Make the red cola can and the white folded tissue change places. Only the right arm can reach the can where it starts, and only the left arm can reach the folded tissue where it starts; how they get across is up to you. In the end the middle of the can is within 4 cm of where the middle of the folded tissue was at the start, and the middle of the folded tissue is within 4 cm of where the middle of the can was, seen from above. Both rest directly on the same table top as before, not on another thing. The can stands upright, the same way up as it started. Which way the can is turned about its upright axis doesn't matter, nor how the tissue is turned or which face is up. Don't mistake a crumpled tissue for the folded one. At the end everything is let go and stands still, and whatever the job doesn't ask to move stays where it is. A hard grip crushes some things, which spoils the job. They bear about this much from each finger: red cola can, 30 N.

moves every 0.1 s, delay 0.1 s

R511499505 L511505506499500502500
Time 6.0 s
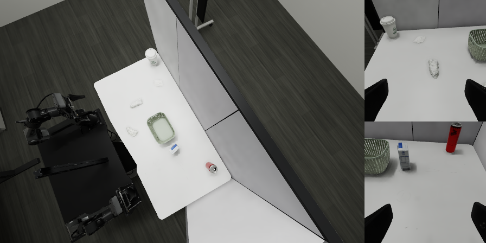C580 R435699181578547542552489415100 L356684312577546544547506412100

R521498511499500501500 L521509511499501503500
R531497516 L531513516498501505500
R535496518500500501500 L536514518499502505500
R537496520500500502500 L539515518499503506500
R538496520 L540515518499504507500
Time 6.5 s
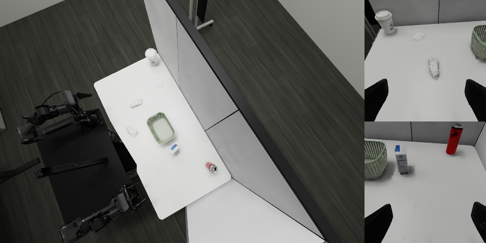C580 R446698187576550541553489416100 L367689317574553542546506412100

R537496520501500502500 L539514517500504507500
R538494519501501501500 L539515518500504507495
R539491520501501501500 L539516519500504508495
R539490519501501501500 L538515519500504508500
R540490518502502501500 L538513520499504507500
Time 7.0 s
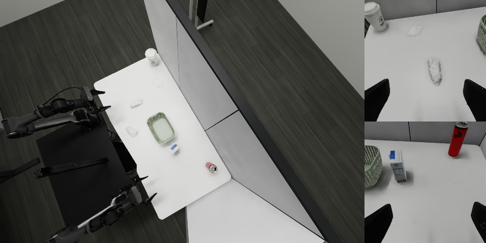C580 R460698194573555540553491416100 L381697325567563538541511409096

R541492517501503501500 L539511522499503506500
R540493516501503501500 L537511523499503506500
R541493514502503501500 L536512524499502507500
R542493513501503501500 L536513526500502507500
R542494512501504502500 L534513526499502507500
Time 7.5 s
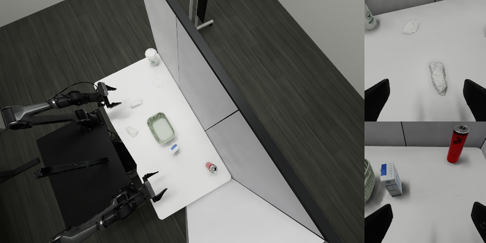C580 R475697200572558538551493414100 L395703333561572533535513407096

R543494510501505502500 L534513527499503507500
R544495508501505502500 L533514528499503507500
R543496507501505502500 L532514527498503507500
R543496506501505501495 L531515528497503507495
R544497505501505501495 L531517528497503508495
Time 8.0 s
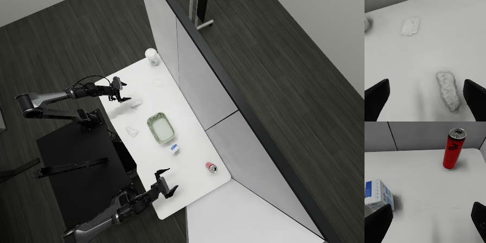C580 R491697204571562533546496411098 L408709345553580529530515406094

R543498504501505502500 L529518527496503508500
R544498503501505502500 L529518526496503507500
R543499502501505503500 L528518527495504507500
R541501502500505503500 L528518526495504506500
R541503501500505503500 L528518526494504506500
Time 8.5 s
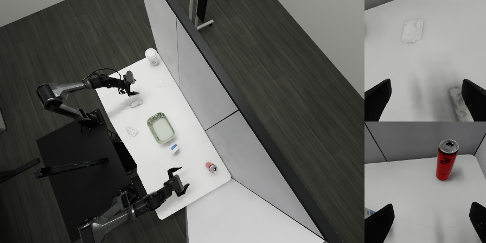C580 R508697206571564529540497409095 L420716357546586523524513404092

R541504501501505504500 L529519525494505505500
R541504499500505503500 L528519525494505505500
R540506500500504503500 L528519524494506505495
R540507501500504503500 L529520523494506504495
R540507500500504503500 L529520522493506504500
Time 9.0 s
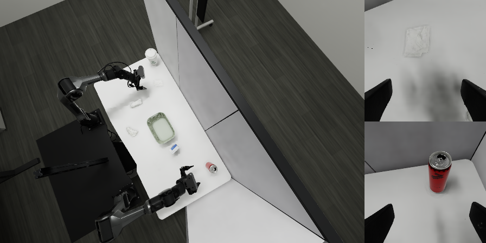C580 R525700207570567525536498407095 L432724368541590514516508402088

R536508500500504503500 L526519519493505503500
R530508500500503503500 L522517515494505503500
R525507501500502502500 L518514511495504502500
R517505500 L513510506496503502500
R514505500 L511509504497503501500
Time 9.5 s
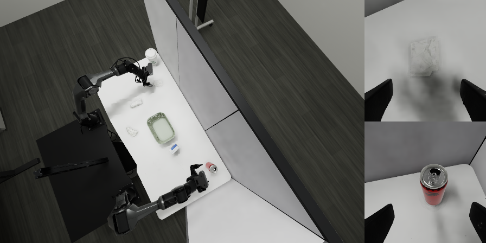C580 R536703209568569523533499406095 L441730376538592506510503401088

R512505499 L510508503497503501500
R512504499500501501500 L509508503497502501500
R511504499 L508508502497502501500
R510504500 L507507501497502500500
R509504500 L507507501497502500500
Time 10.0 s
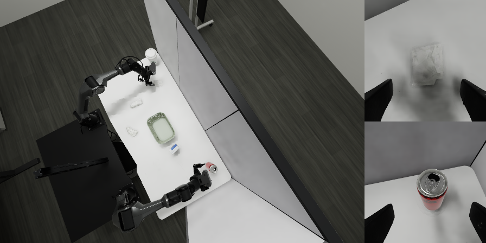C580 R540705209568570523532499405095 L444733378537593504508501400088

R509503500 L507507501497502500500
R508502499 L506506500
R505501499 L504504499
R503500498 L502503498
R503500498 L502501498
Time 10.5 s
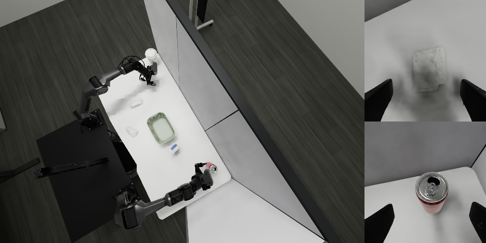C580 R542707210568570523532499405095 L445734379537593502506500400088

R503500498 L501501498
R502499498 L501502498
R502499498 L501502498
hold
hold
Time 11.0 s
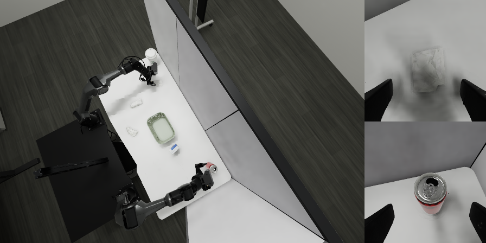C580 R543706209568570523532500405095 L446735378537593501506498400088

hold
hold
R507510503 L505508498501499499500
R513520506 L509517496501498497500
R520530508 L513526498501498496500
R525533509 L516532498500498496500
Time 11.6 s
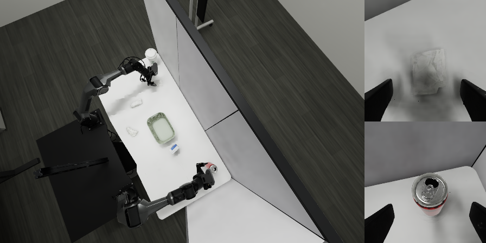C580 R546712210566571522532500405095 L447738379540592502508499400088

R523525508 L514527498500499497500
R518516507 L511520499
R515509506 L511512500
R510503504500500497495 L508507500501500498495
R506499503500500498495 L505506498501500499495
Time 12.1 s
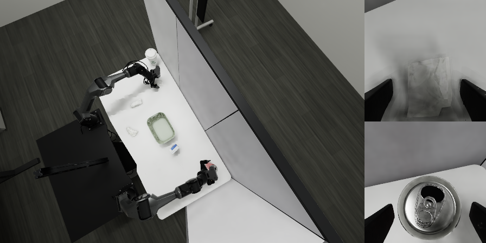C580 R552722212566572522532500405093 L451745379542591502509499400085

R503497502500500498492 L503506497500500500492
R503496502500500498492 L502506496500500501492
R502497501500500498492 L501506496500500501492
R502497501500500498492 L501506496500501501492
R502498500500500499492 L501506496500501501492
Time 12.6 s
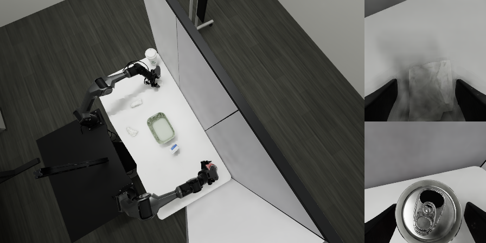C580 R553722212567571522532500405079 L452745379543590503509499400072

R501498500500500499492 L500505497499501501492
R500499500500500499492 L499505498499500501492
R500499501500500499492 L498505499499500501492
R500500500500500500492 L498505499499500501492
R499501500500500501492 L498504500500500501492
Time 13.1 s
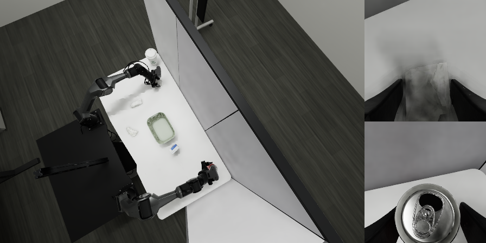C580 R554721212568570522531499405065 L452745378543590503508499400058

R499501500500500501492 L498504500500500501492
R499501500500500501492 L498504500499500501492
R499501500500500501492 L497504500499500501495
R499500500500500500492 L498504500500500501495
R499501500500500500492 L498503500500500501506
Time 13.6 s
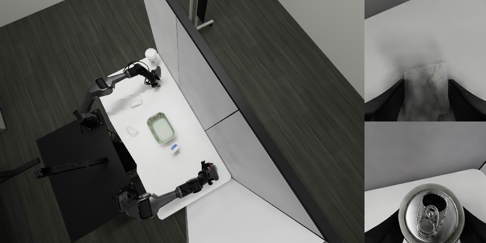C580 R554721212568570522531499405054 L452745378543590503508499400055

R499501500500500500495 L498503500
R499501500500500501495 L498503500
R499490500500500501506 L498492499
R499478500 L497480499
R499468500 L495471498
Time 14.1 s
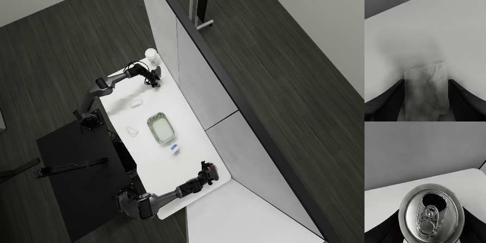C580 R553721212566572521531499405054 L452745378543590503508499400055

R500460500 L495461497
R500467501 L498463499
R500478501 L502465503502499497500
R500488501 L505469505503499495500
R500491501 L505471506503499495500
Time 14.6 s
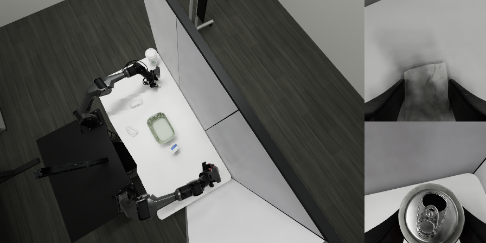C580 R553712212566572521531499405054 L449743376538593499507496400055

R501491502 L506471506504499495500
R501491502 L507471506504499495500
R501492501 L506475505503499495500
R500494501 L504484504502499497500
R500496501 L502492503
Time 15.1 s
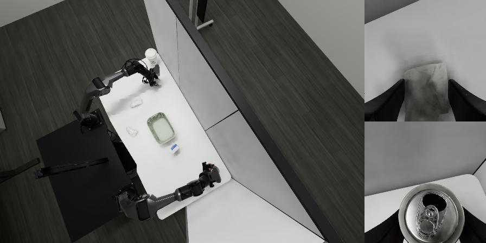C580 R553711212567571522531500405054 L451737377541591502507498400053

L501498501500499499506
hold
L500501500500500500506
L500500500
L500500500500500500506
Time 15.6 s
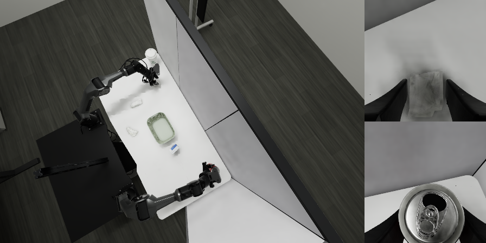C580 R553710212567571522531500405054 L451736377542591502508499400048

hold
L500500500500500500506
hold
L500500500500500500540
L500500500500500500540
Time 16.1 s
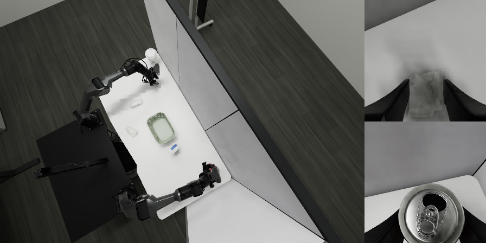C580 R553710212567571522531500405054 L451736377542591502508499400057

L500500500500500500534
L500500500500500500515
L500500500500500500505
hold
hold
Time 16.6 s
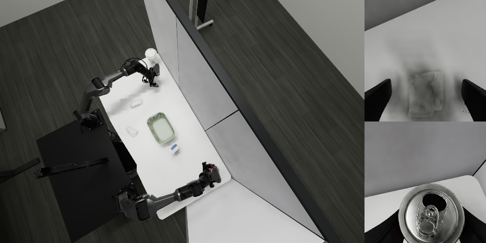C580 R553710212567571522531500405054 L451736377542591502508499400091

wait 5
L496509500500502502495
L494517499500504504495
L493519499500505505500
L492523499499505505500
L492524499499504504500
L493521500500503503500
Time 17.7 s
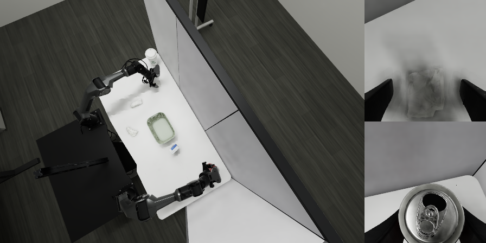C580 R553710212567571522531500405054 L449740377539592500504499400087

L495518500500502502500
L497516500
L497516500
L497517500
L498517500
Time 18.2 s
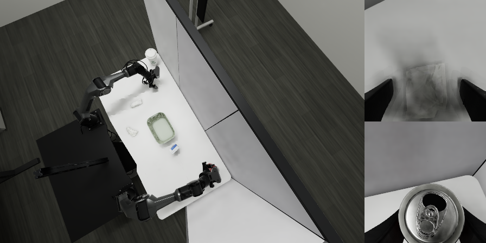C580 R553710212567571522531500405054 L448744377538593500503499400087

L499514500
L499512499
L499510499
L499509499
L499508499
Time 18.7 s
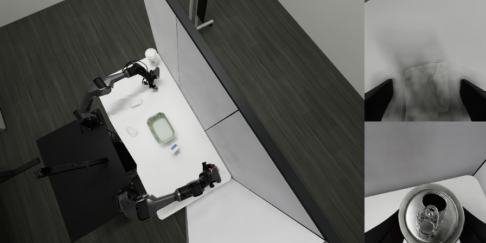C580 R553710212567571522531500405054 L448745377538593501503499400087

L499508499
L499507499
L499506499
L499506499
L499506499
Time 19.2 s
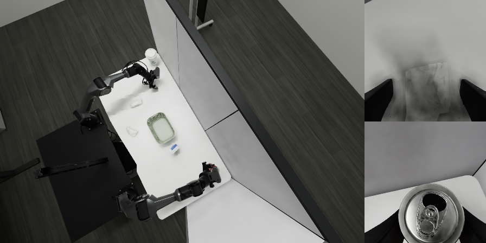C580 R553710212567571522531500405054 L448745377539592500502499400087

L499505499
L499505499
L499505499
L499504499
L499504499
L499504499
L499504499
L499503499
L499503499
L499503499
L499503500
L499503500
L499503499
L499502499
L499503499
L499503500
L499502500
L499502499
L498502499500500501495
L496501499500500501495
L496501499499500501492
L496502499499500501492
L496502499499501501492
L496501498500501502492
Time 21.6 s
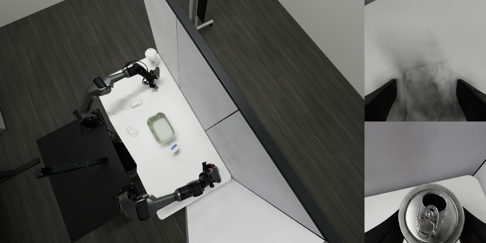C580 R553710212567571522531500405054 L448745377540592501503499400075

L496501498500501502492
L496502497499501502492
L496502498499500502492
L496501498500500502492
L497501499500500501492
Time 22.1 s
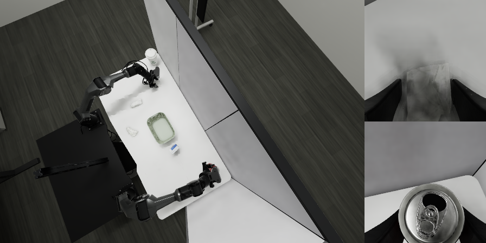C580 R553710212567571522531500405054 L448745377540592501503499400061

L497501499500500501492
L498501499500501501492
L498501499500500501492
L498501499500500501492
L498501499500500501495
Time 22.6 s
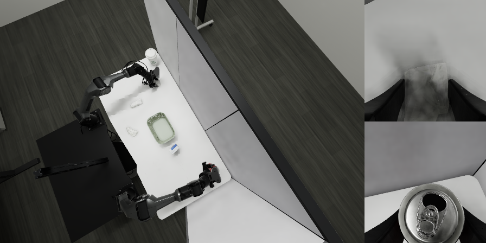C580 R553710212567571522531500405054 L448745377540592501503499400055

L498501500500500501506
L498490500
L498478499
L497469498
L498459499
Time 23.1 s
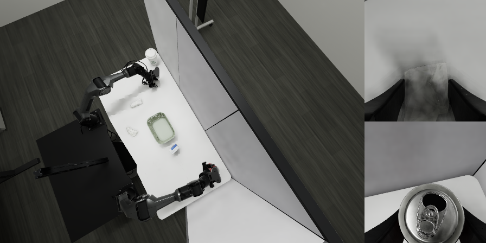C580 R553710212567571522531500405054 L446745376536593499502498400055

L503460501
L508463504502500495500
L512464507504499493500
L514465509505499492500
L513466509505499492500
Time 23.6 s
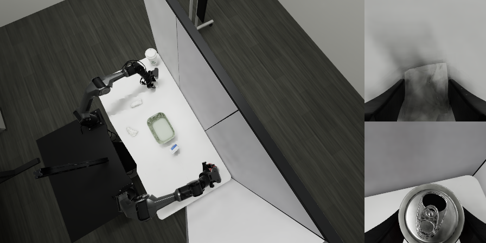C580 R553710212567571522531500405054 L443744374531595495501494400055

L513466509505499492500
L511471507504499493500
L508481505502499495500
L504492502
L502498500
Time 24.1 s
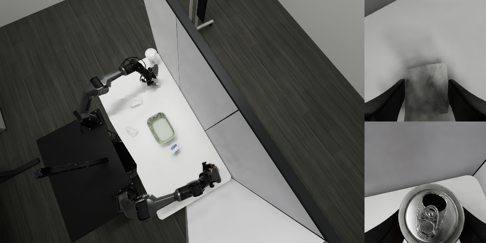C580 R553710212567571522531500405054 L446736376537593500501499400055

hold
hold
hold
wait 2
R495499508500498500500 L496498488500499500500
R490498516500496500500 L492496476500498500500
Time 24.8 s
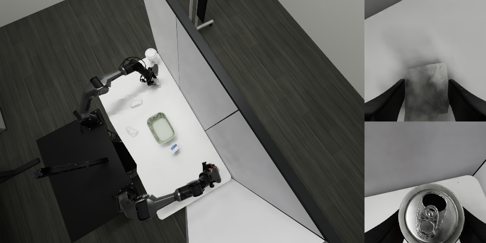C580 R553710213567571522531500405054 L446736376537593499502498400055

R486498525500495500500 L489493467500496500500
R483500529500494501500 L490492461501496500500
R481501530499494501500 L490491458501496500500
R481502529499494501500 L489491459501496500500
R481502528499494501500 L487492460501496500500
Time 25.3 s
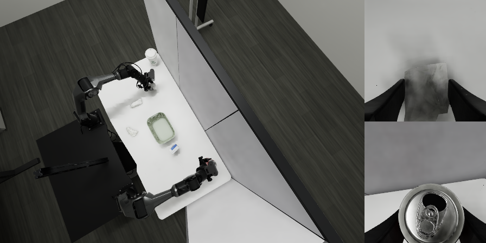C580 R547707225565570528540500408054 L441731360537593501509497400055

R482502527499494501500 L486492461502495500500
R482502527499494501500 L486493462502495500500
R481503527499494501500 L486493462502495501500
R481503527499494501500 L486492461501495501500
R481504526499494501500 L486492462501496501500
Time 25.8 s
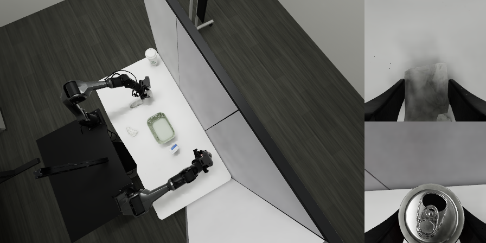C580 R540706237563570534548500412054 L435727344537593504518497402055

R481505527499494502500 L485492462501496501500
R481505527499494502500 L485493462502496501500
R482505527499494501500 L485493462502496501500
R482505527499494501500 L484492462502496500500
R483506528499494501500 L484492462502496500500
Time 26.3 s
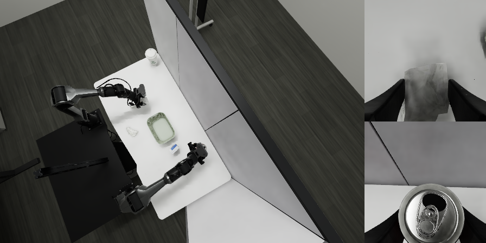C580 R532705249559570540556500417054 L429722327536593507525498403055

R484507528499494501500 L484492463502496500500
R484509528499494501500 L485492463502496501500
R483512528498494501500 L484492462501497501500
R483513528498494502500 L483493463501497501500
R483513529498494502500 L484497462
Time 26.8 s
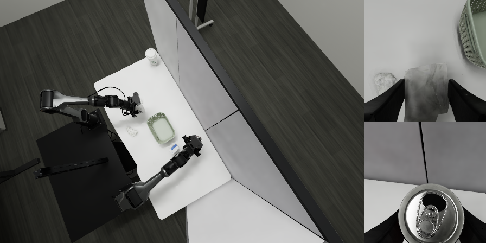C580 R525705261556569546564500423054 L424718311537592510531498405055

R483512529499494501500 L486499460502499502500
R483512528499494501500 L488501461502500502500
R483512528498494501500 L491504460502500502500
R484512529498494501500 L495506460502500502500
R484512528498494501500 L497508461502500502500
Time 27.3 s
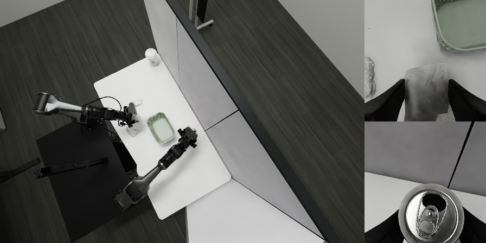C580 R518706274551569551571500429054 L421716293537592510533498406055

R483513528498494501500 L501512462503500502500
R483513528498494501500 L506516462503499502500
R483513527498494501500 L509517463503499501500
R483514528498494501500 L511519465503498501500
R482514528498494501500 L513521466503498501500
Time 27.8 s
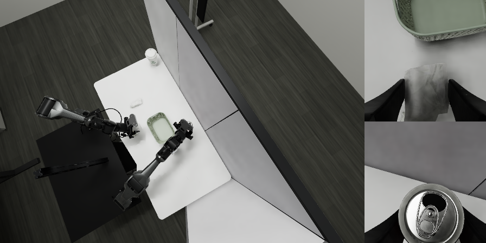C580 R511707286547569556576500436054 L423721277536593512535498406055

R483515528498495501500 L514521467503498501500
R482517528497495502500 L515523468503498501500
R483518527497495501500 L515525468503497501500
R484519526497495501500 L514526470503497501500
R485522523498495501500 L513527473503497501500
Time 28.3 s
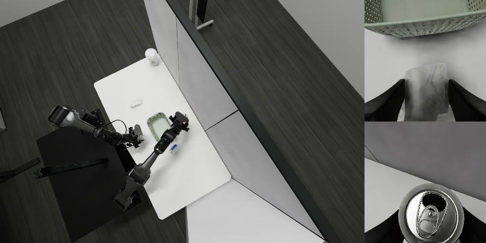C580 R504709298542569559581500442054 L429730262535593513540498408055

R487523520498496501500 L511526477503498501500
R491521514498497501500 L508522483503499501500
R494520510498498501500 L506521488503499500500
R496519507 L505519492504500500500
R497518506 L504518493503500500500
